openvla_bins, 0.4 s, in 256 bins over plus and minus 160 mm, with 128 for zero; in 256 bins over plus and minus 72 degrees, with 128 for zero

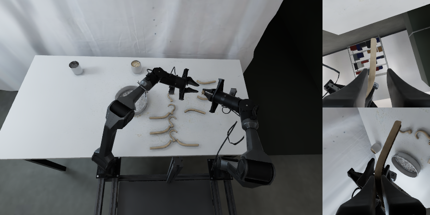R 220 -80 884, -59 -37 71, -18 93 33, 12. L 179 -100 927, 92 25 32, 19 -96 20, 27. Camera 1021, 1 -47 -89

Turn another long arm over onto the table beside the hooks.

128 128 128 127 129 128 0 129 127 130 127 128 128 71
